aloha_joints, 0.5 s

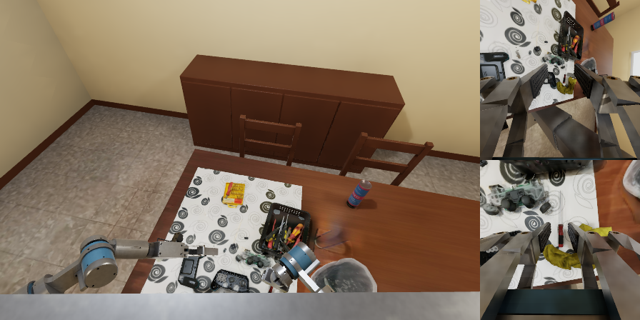R joints 106 -93 -127 -65 -2 74 63, 282 -132 65, 17 -6 -98, -43 -90 -2, 32. L joints -79 -67 136 -117 -26 52 -40, 335 99 253, 23 -65 -72, -16 -76 63, 48. Torso joints 359. Base. Camera 54 -1 1040, 66 -1 -75, -1 -100 0
[-1.375, -1.172, 2.368, -2.034, -0.446, 0.909, -0.690, 0.51, 1.848, -1.626, -2.209, -1.143, -0.031, 1.294, 1.093, 0.35, 0.359, 0.000, 0.000, 0.000]

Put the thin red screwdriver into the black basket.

[-1.375, -1.172, 2.368, -2.034, -0.446, 0.909, -0.690, 0.53, 1.816, -1.652, -2.225, -1.142, -0.072, 1.304, 1.130, 0.37, 0.359, 0.000, 0.000, 0.000]
